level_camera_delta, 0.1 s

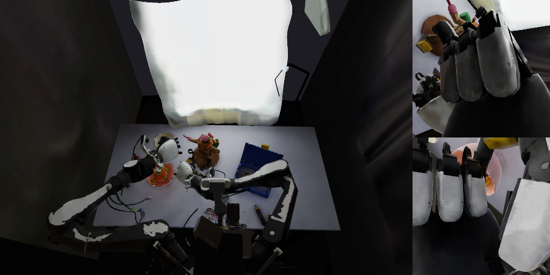R -75 1097 465, 7 99 9, 81 -1 -59, 28, tips 33 101 75, 35 47 79, 22 77 10, 38 76 -3, 52 74 -17. L -218 958 548, -18 91 37, 89 0 45, 60, tips 30 -111 77, 31 -25 80, 21 -71 12, 36 -70 -1, 51 -70 -13. Camera 1200, -1 85 53, 100 2 0

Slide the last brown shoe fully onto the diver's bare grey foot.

R500507501502498498472t500500500i500500500 L500500500500500500506t500501500i500499500
